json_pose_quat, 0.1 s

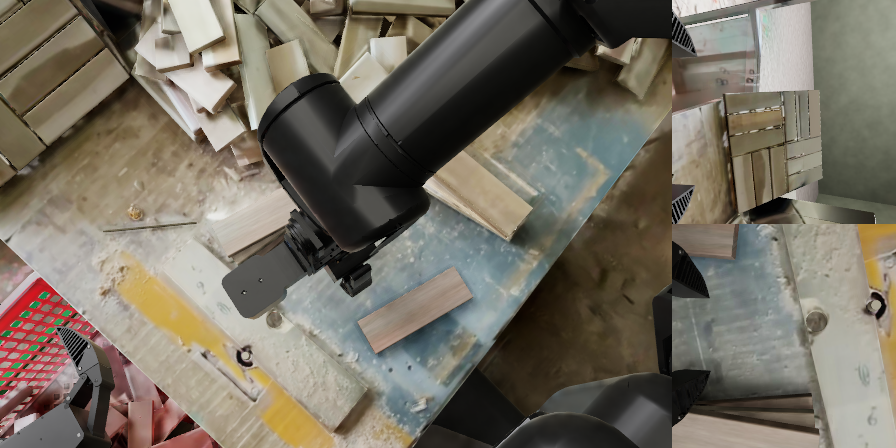R 336 -92 52, 2 1 -100, 99 -12 1, 59. L 473 221 175, 95 -17 -25, -17 -99 0, 94. Camera 221 12 825, 18 -17 -97, -69 -73 0
{"right": {"position": [0.336, -0.092, 0.052], "rotation": [0.001, 0.749, 0.663, 0.009], "gripper": 0.059}, "left": {"position": [0.473, 0.221, 0.175], "rotation": [0.054, 0.789, -0.066, 0.609], "gripper": 0.094}}

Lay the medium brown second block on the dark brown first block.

{"right": {"position": [0.393, -0.077, 0.059], "rotation": [0.005, 0.760, 0.649, 0.012], "gripper": 0.060}}
